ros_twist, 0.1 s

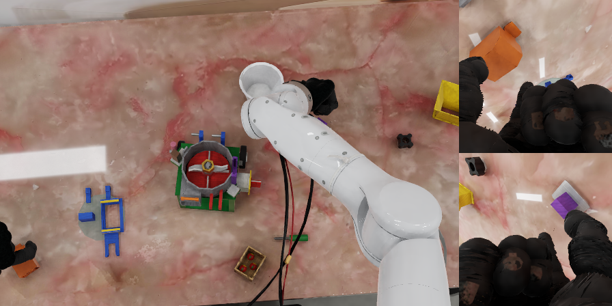R 576 -265 70, -9 -9 -99, -71 70 0, 32, tips 9 -125 199, 6 -170 199, 8 -122 129, 21 -120 123, 32 -118 111. L 327 404 72, -7 -4 -100, 52 -86 0, 52, tips -20 111 192, -17 178 196, -1 122 126, 9 123 120, 18 125 100. Camera 79 -20 1214, 34 -3 -94, -9 -100 0

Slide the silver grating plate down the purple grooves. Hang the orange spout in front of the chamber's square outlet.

right_twist: {linear: {x: -0.013, y: -0.019, z: -0.093}, angular: {x: 0.00, y: 0.03, z: 0.08}}
right_gripper: {position: 0.030}
right_thumb: {thumb_x: 0.000, thumb_y: 0.000, thumb_z: 0.000}
right_index: {index_x: 0.000, index_y: 0.000, index_z: 0.000}
right_middle: {middle_x: 0.000, middle_y: 0.000, middle_z: 0.000}
right_ring: {ring_x: 0.000, ring_y: 0.000, ring_z: 0.000}
right_little: {little_x: 0.000, little_y: 0.000, little_z: 0.000}
left_twist: {linear: {x: 0.019, y: 0.006, z: -0.101}, angular: {x: 0.00, y: 0.00, z: 0.00}}
left_gripper: {position: 0.054}
left_thumb: {thumb_x: 0.000, thumb_y: 0.000, thumb_z: 0.000}
left_index: {index_x: 0.000, index_y: 0.000, index_z: 0.000}
left_middle: {middle_x: 0.000, middle_y: 0.000, middle_z: 0.000}
left_ring: {ring_x: 0.000, ring_y: 0.000, ring_z: 0.000}
left_little: {little_x: 0.000, little_y: 0.000, little_z: 0.000}
